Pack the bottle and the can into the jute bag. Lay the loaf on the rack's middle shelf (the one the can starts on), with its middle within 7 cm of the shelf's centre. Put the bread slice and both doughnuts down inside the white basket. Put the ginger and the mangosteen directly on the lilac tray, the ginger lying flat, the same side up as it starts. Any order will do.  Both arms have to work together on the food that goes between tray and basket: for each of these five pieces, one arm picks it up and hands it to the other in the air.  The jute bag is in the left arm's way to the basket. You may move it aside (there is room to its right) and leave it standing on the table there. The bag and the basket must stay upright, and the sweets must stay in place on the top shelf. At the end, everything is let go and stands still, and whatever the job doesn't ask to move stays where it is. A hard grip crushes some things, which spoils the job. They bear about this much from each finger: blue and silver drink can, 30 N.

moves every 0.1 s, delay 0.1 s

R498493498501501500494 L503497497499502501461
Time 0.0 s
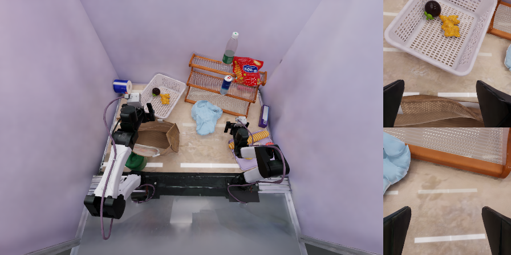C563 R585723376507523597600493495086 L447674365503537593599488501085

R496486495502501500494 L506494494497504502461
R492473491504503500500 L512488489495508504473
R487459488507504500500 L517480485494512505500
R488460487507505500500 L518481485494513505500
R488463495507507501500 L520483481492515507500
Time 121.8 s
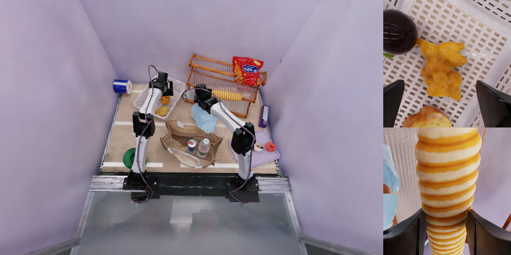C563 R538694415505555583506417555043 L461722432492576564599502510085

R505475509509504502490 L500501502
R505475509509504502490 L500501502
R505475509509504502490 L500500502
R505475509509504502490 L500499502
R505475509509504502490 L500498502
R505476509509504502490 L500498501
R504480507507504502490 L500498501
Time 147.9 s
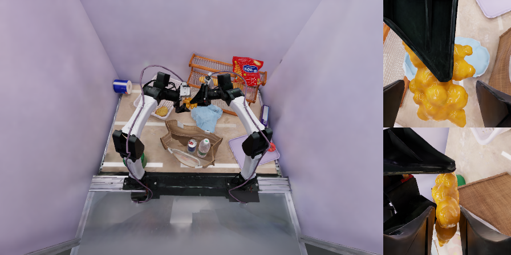C563 R510670377410540516543589518028 L509671377591540509501522402085

L465472493501494498500
L465479494499493498500
R504498500 L466493500497488497500
R508496501 L467506508495483495500
R519495498500501500490 L469516514493478492500
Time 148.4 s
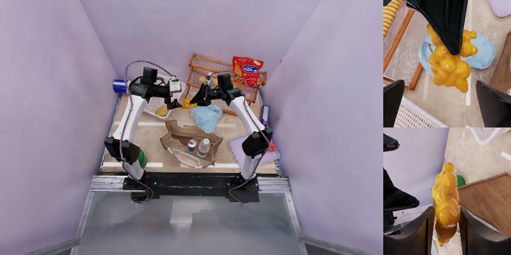C563 R510670377410540517543589518028 L497661377590537521511525404085

R530493496500502500490 L471515522495474489500
R540498489500505499490 L473509527499473489500
R544503478500507499490 L474504529501474489500
R538506473500506500490 L477499528502477490500
R534507475503507500490 L476500527502478490500
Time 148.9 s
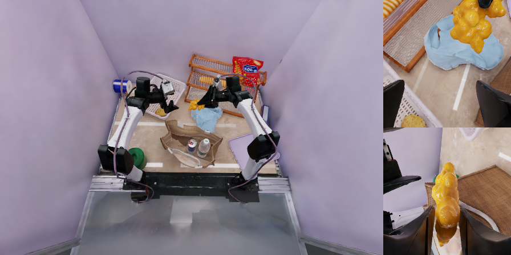C563 R522672374412543522546588511028 L489668380586532540537515408085

R533509480504508500490 L476502525502478491500
R535515481503510499490 L475504523501478491500
R526512489503508499490 L479501519502482493500
R526512489503509499490 L480501519502483493500
R527513488503509499490 L481503518501483493500
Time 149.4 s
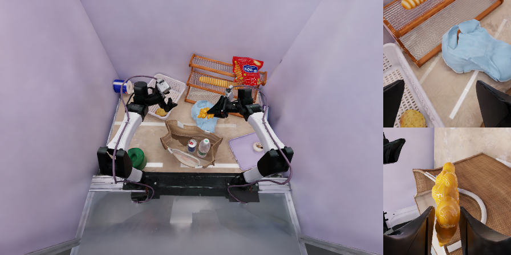C563 R534675364416544531548587508028 L484671385579525556556510417085

R534520482501512499490 L480507518500482493500
R527513488501509499490 L482506516500485494500
R526512488502509499490 L481506516501485494500
R526515487501510499490 L481506517501484494500
R533524481499512498490 L480510517500482494500
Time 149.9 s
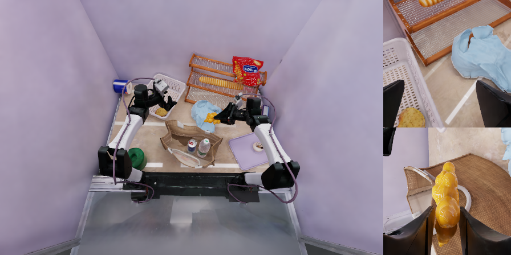C563 R545679357421544542550587504028 L482673389572521566567505426085

R526518486499509499490 L482507515500485495500
R526516487500509499490 L483506515501485495500
R527520484500509499490 L484507516501484494500
R533527478498511498490 L483512517500483494500
R524520483499508498490 L486511514499486495500
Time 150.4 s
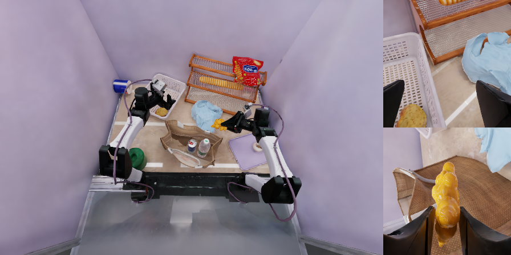C563 R556686350428545553551586495028 L478676393562519576577500436085

R523518483500507498490 L485512515499485495500
R525523480498507498490 L486514516499484494500
R532530475496510499490 L485520518498483494500
R523523478496506499490 L488520515498486495500
R519522476497505500490 L485520517498484495500
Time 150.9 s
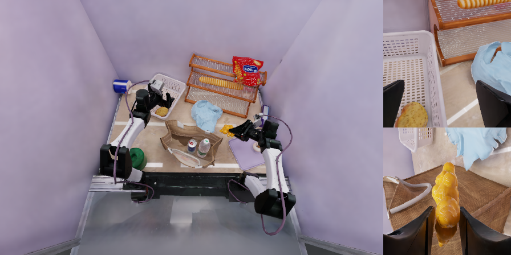C563 R568691344440547565553584488028 L475677397552517584585495448085

R520523474497504501490 L482519517498483494500
R526528470496507501490 L479520518498481493500
R519522475496504502490 L482518515498484495500
R515521474497503502490 L481519515498483494500
R516523472497502503490 L481518515498482494500
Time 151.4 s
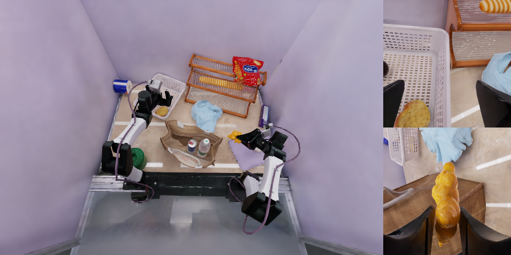C563 R579697338451549572553582481028 L472681400541517590591490461085

R522526468497505503490 L480520517498480493500
R513521474497503504490 L482519514498484495500
R509520474498501504490 L483520514498483494500
R510520473499501505490 L483519514498482494500
R518522470500505505490 L482520516499480493500
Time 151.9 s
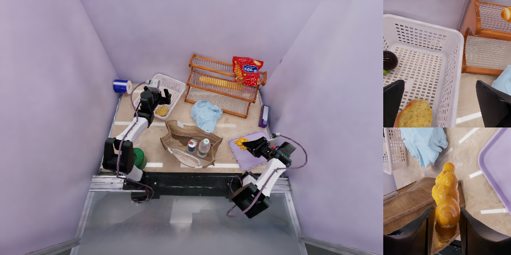C563 R591703329462552577554580473028 L467684405525518595596484477085

R510518476500503506490 L485517513499483495500
R505517477501501505490 L483515515500482494500
R506517478503501504490 L483513517500480493500
R512518478503505505490 L484512518501479493500
R509526483503504505490 L483513522500476492500
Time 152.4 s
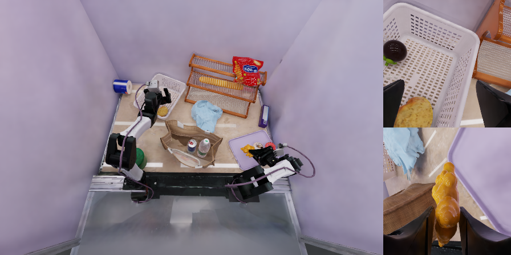C563 R600710321471554579552578466028 L465690408511521597597479493085

R501531490503502505490 L481511523501473491500
R494534498503499503490 L479510526501470490500
R494536504503499502490 L477515524500468489500
R495531506503500502490 L476519522499467489500
R496526508502500503490 L475524520497467490500
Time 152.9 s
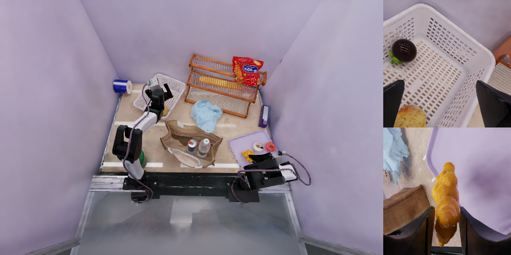C563 R604724317474553581549579463028 L463694417486522596593469521085

R496517508502500504490 L474526518496467490500
R495511507502500505490 L474528517495467490500
R493506505502501506490 L474529515495466490500
R491502503502501507490 L475531514494466491500
R489501502502500507490 L475534511493467492500
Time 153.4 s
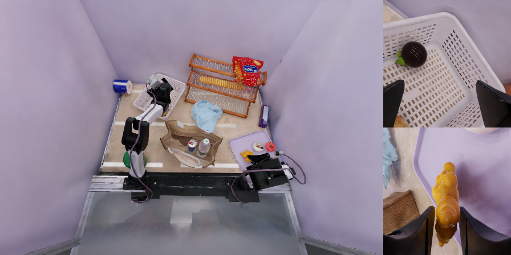C563 R605730319476554581551578463028 L459698425461527588578459547085

R489501501502500507490 L475536509493467492500
R489501501502500507490 L473541507492470494500
R489501501502500507490 L473544506492473495500
R489501501502499507490 L474540499492479498500
R489501501501499507490 L475539497493484501500
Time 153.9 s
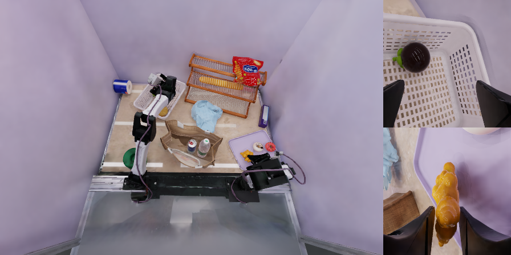C563 R606730319476553581550578463028 L456705435440537571552451570085

R489501501501499507490 L474534496494488503500
R489501501501499506490 L474529500496490503500
R489501501501500506490 L474526503497491503500
R489501501501500506490 L473523503497491504500
R489501500501499506490 L474519502498492504500
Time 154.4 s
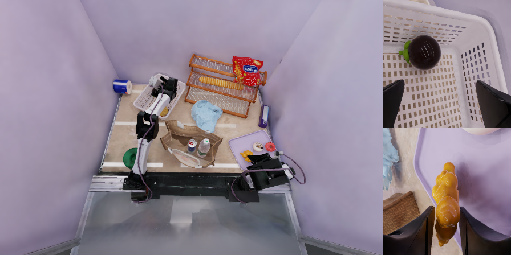C563 R606730319476553581549579463028 L455713436437541566547453575085

R489501500501499506490 L475519501498493504500
R489501500501499506490 L476519500498493504500
R489501500501499506490 L476520502498493504500
R489501500501499506490 L476522503498493504500
R489501500501499506490 L477518503499493504500
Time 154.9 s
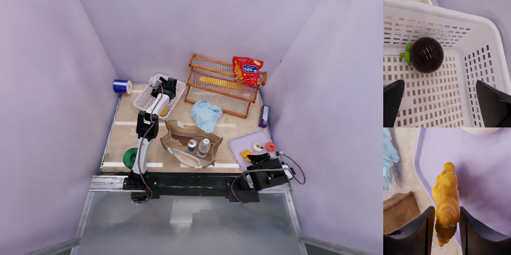C563 R606730319476553581549579463028 L454715437436542565546454576085

R489501500501499506490 L478514501499494503500
R489501500501499505490 L479509500500494503500
R491500500501499504490 L479508500500494503500
R494499500 L480508500500494503500
R496499500 L480508500500494503500
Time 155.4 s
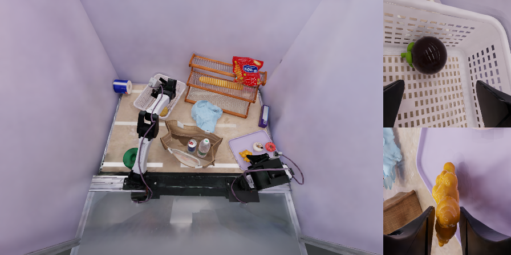C563 R604730319475551582547581464028 L453718438436542564546455576085

R496499500 L480508500500494503500
R496499500 L480508500500494503500
R496499500 L480508500500494503500
R496499500 L481508500500494503500
R496499500 L486507500500496503500
R497499500 L493505499500498502500
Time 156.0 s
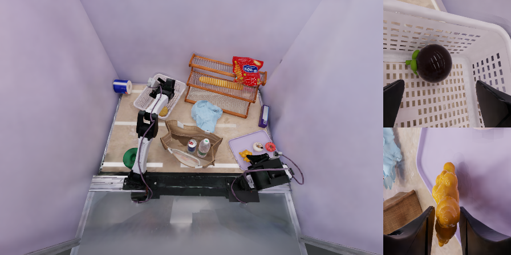C563 R604730319474551582547581464028 L449719438433541561544456578085

R497499500
R498499500 L501501498
R498499500 L501503497
L500503497
L500503497
